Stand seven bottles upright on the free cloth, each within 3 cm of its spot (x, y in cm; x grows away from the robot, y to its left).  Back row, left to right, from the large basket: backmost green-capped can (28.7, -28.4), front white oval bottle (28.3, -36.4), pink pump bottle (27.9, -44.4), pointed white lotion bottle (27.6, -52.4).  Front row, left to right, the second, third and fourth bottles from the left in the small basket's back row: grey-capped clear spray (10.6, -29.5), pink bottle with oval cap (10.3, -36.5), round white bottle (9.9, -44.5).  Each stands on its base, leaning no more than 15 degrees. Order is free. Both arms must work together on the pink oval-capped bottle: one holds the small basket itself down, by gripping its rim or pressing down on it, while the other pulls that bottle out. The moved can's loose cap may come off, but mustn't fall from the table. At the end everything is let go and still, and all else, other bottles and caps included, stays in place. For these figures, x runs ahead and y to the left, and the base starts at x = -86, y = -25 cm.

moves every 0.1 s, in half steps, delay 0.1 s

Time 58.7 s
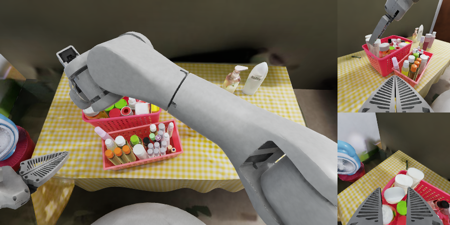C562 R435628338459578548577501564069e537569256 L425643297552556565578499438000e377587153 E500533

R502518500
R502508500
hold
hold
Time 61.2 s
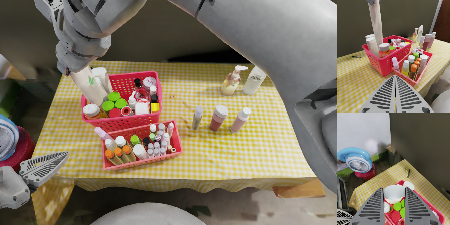C562 R440596337452579538564502577057e542546264 L425643297552556565578499438000e377587152 E500533

R650492552502508498500
R650494552502510500500
R648496554502512500500
R646496554500516500500
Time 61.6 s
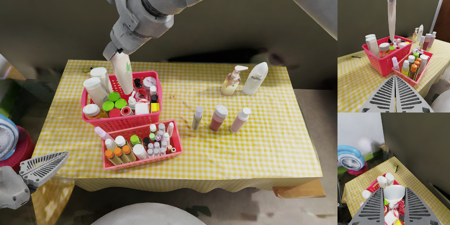C562 R469593348453579541567501575057e561541261 L425643297552556565578499438000e377587152 E500533

R644494554500516500500
R644496554502516500500e558482473
R644494556502516502500
R646488558504516502500
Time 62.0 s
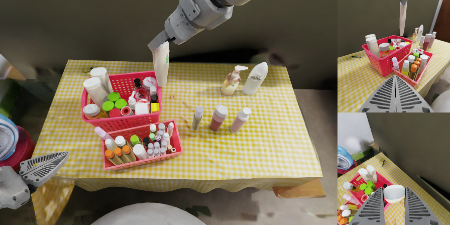C562 R497594358458579544574502568057e572539257 L425643297552556565578499438000e377587152 E500533

R644490556502516500500
R642496552502516500500
R630514551502516500500
R623536548502514500500
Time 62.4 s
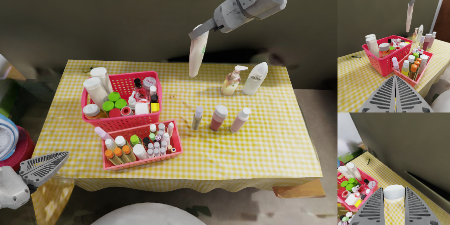C562 R525595368463579549580501560057e578538253 L425643297552556565578499438000e377587153 E500533

R592572533502510500500
R562598523500508502500
R531618509e484566495
R512622503e480568494
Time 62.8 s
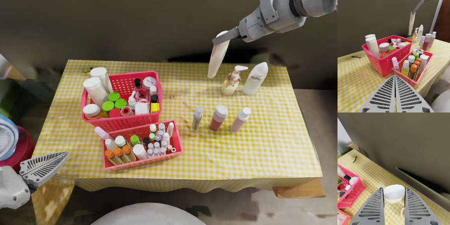C562 R542609376466578553584501554057e578544252 L425643297552556565578499438000e377587153 E500533

R495616492
R498594494
R498558500
R498538500
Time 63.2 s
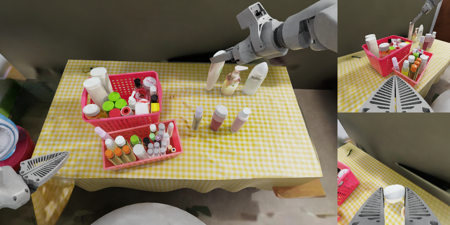C562 R543629375465578552584502554057e575554252 L425643297552556565578499438000e377587153 E500533

R498514502
R500504502
hold
hold
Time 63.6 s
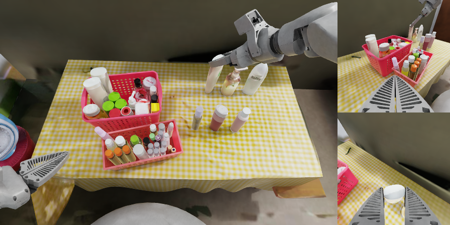C562 R543632375465578552584502554057e574555252 L425643297552556565578499438000e377587153 E500533

R502496502502500498514
R502492502502500498514
R502470500500500500509
R502450500
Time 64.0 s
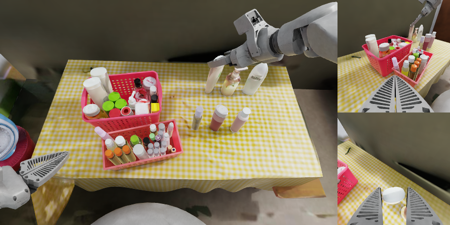C562 R543632375466578552584501554069e574555251 L425643297552556565578499438000e377587153 E500533

R476432494500502500500
R451424486500506500500
R412460473500508500500
R387500463498510500500
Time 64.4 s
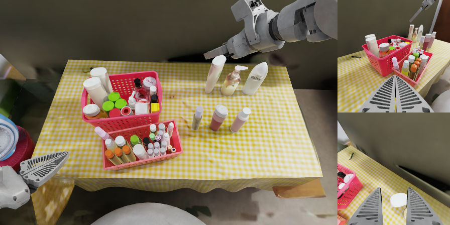C562 R538620374467578553585501552069e577551251 L425643297552556565578499438000e377587153 E500533

R370532450496510500500
R366538447496508500500e456560503
R362540447494508500500e441564507
R358554439492508499500
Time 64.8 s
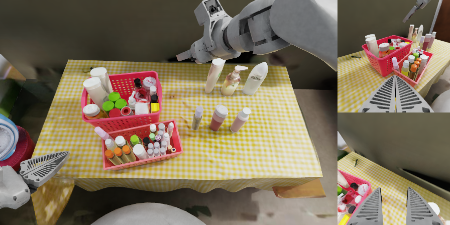C562 R512620369473577558590500543069e572559251 L425643297552556565578499438000e377587153 E500533

R356540444496508500500
R356532448496508502500
R353528452498508502500
R353524456498508502500
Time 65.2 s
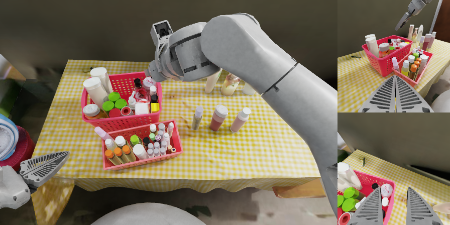C562 R490627361478579557593500537069e560568252 L425643297552556565578499438000e377587153 E500533

R359524457498508504500
R367524457498508502500e393534488
R395520464498506502500e409526487
R414516469498504502500
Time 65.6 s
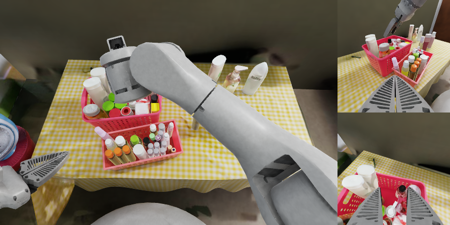C562 R462632353482579559596500530069e540575252 L425643297552556565578499438000e377587153 E500533

R451508484
R469504489
R488502497
R496500498
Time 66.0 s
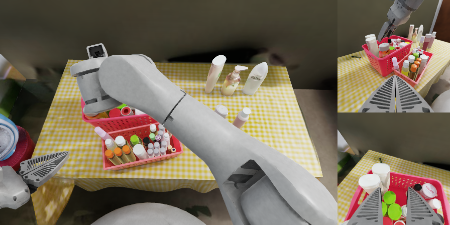C562 R452633350482579558596501528069e531577250 L425643297552556565578499438000e377587153 E500533

hold
hold
R492520497500502500482
R484542495500502500482
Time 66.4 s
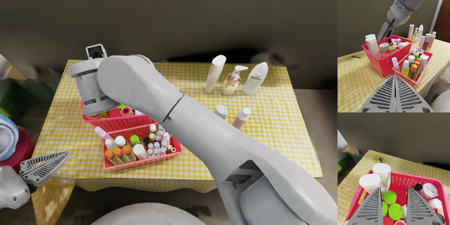C562 R452634350483579559596501528065e531577250 L425643297552556565578499438000e377587153 E500533

R481552492498500500492
R485548493
R490540495
R494536496
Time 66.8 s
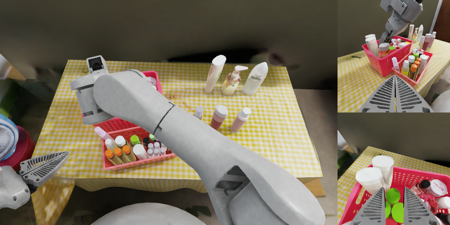C562 R449642350483579558596500527050e528579248 L425643297552556565578499438000e377587153 E500533

R498520498
R498506498
hold
hold
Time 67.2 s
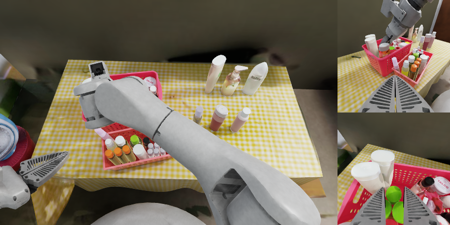C562 R449647349483580558596500527050e528580247 L425643297552556565578499438000e377587153 E500533

R498500500500500502495
R498500500500500502495
R500500500502500500491
R500498502502500500491
R502500500500500500491
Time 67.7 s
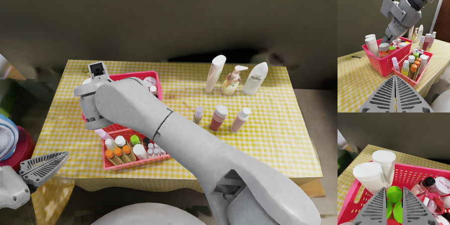C562 R448647349483579558596501527042e528580247 L425643297552556565578499438000e377587153 E500533

R502500500500500500491
R502500500500500500495
R502500500500500500495
R504470504500500500495
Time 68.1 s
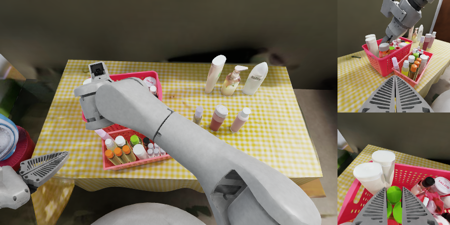C562 R449647349483579559596501527040e528580247 L425643297552556565578499438000e377587153 E500533

R505442508500500500506
R505414514500492500500
R505404514500486500500
R511392519502472500500
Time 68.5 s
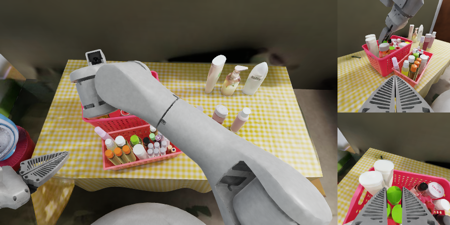C562 R450638350482580558596501529040e529577249 L425643297552556565578499438000e377587153 E500533

R511386517502460500500
R524382520502458498500e548414548
R532380525502460498500
R577416536502486498500
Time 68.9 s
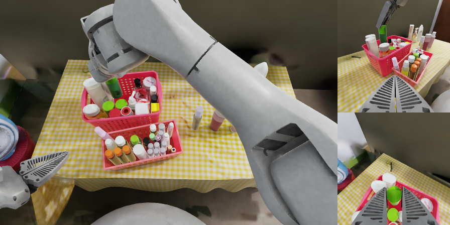C562 R451615352465579550584502555040e538563258 L425643297552556565578499438000e377587153 E500533

R618444550502512498500
R635480549500528498500
R639496547500534498500e557500491
R639510543500538498500e555504488
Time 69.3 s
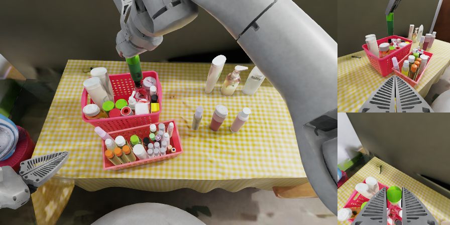C562 R473606361470579553588501547040e548556261 L425643297552556565578499438000e377587153 E500533

R642502550502540500500
R639502547500538502500
R639508545500538502500
R623536542500536500500
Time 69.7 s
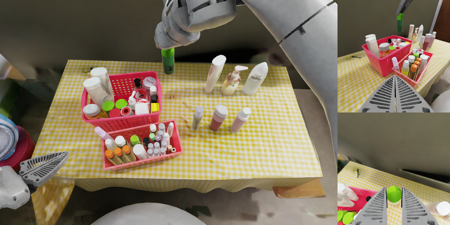C562 R501607372486579559597500523040e556557259 L425643297552556565578499438000e377587153 E500533

R607562537500530500500
R576594524500520500500
R545612512498512500500
R518622501498506502500
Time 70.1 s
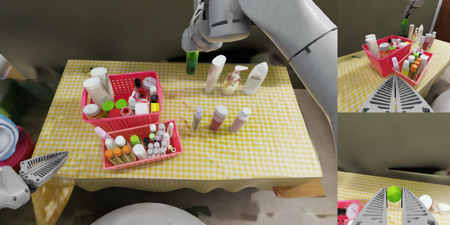C562 R519617379496579562600500505040e559561256 L425643297552556565578499438000e377587153 E500533

R504618500
R498602498
R496582498
R494552500
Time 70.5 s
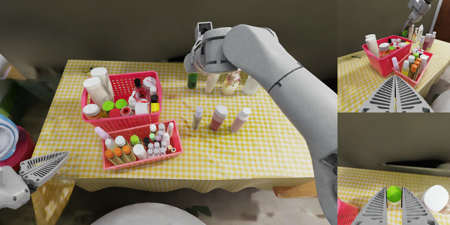C562 R522642379498579561600501503040e557569253 L425643297552556565578499438000e377587153 E500533

R494532500e482518495
R496514500e486512497
R493512493
R494504496
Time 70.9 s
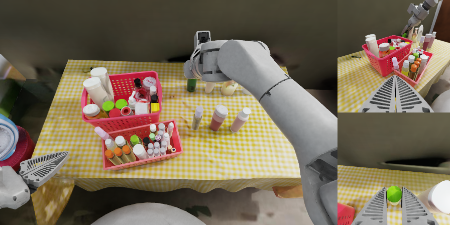C562 R522647380498579561600501502040e555572252 L425643297552556565578499438000e377587153 E500533

R496500498
R496502498
R496502498
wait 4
R498496498500500500520
R500492498500500500520
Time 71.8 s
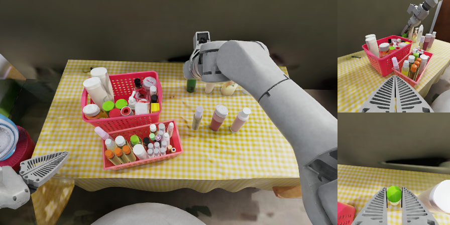C562 R521647379497579561600501503043e554572252 L425643297552556565578499438000e377587153 E500533

R500472500500500500513
R504456500
R504430498
R505414492
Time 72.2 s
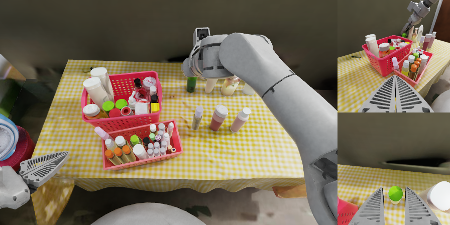C562 R521642378497580560600501503058e556571252 L425643297552556565578499438000e377587153 E500533

R506412470
R508420450
R511438437
R511446433e538516471
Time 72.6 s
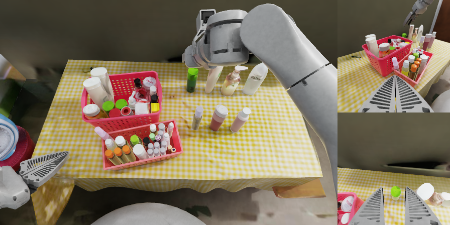C562 R521627373497579561600502503058e562569251 L425643297552556565578499438000e377587153 E500533

R510460447e532510478
R505480458
R508488481
R506494496
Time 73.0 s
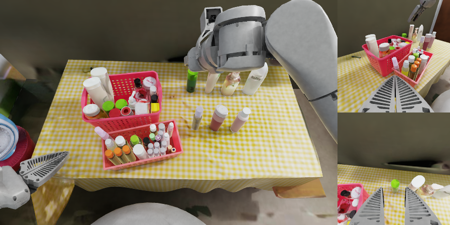C562 R522618362497579561600501504058e568571247 L425643297552556565578499438000e377587153 E500533

R504498500
hold
hold
hold
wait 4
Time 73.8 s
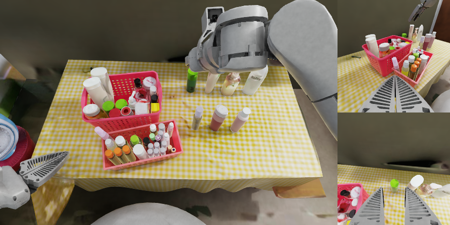C562 R522618362497579561600501503058e569571246 L425643297552556565578499438000e377587153 E500533

hold
hold
hold
hold
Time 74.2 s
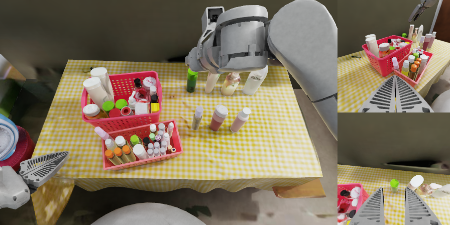C562 R522618362497579561600501503058e569571246 L425643297552556565578499438000e377587153 E500533

hold
hold
hold
hold
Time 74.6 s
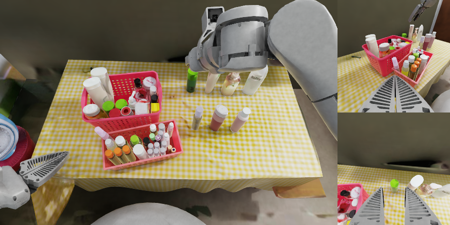C562 R522618362497579561600501503058e569571246 L425643297552556565578499438000e377587153 E500533

hold
hold
hold
hold
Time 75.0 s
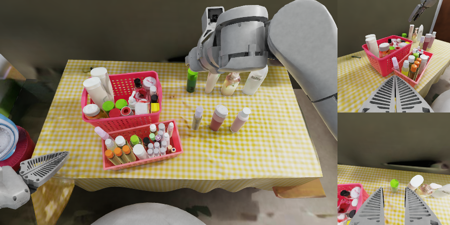C562 R522618362497579561600501503058e569571246 L425643297552556565578499438000e377587153 E500533

done
